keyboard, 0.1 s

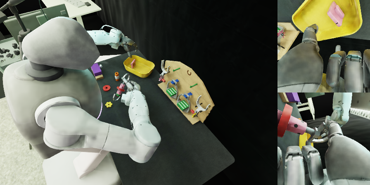R -93 775 727, -73 3 68, -42 -81 -41, 65, tips -58 -59 202, -56 -138 201, -27 -79 96, -7 -82 91, 12 -87 82. L -55 792 1044, 17 98 -9, 42 1 91, 73, tips -60 54 197, -61 141 197, -26 79 97, -7 82 92, 11 86 82. Camera 926, 0 78 63, 100 0 0

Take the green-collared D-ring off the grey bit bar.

R> d2 f2 s6 k2 e2 j6 x44 L> z2
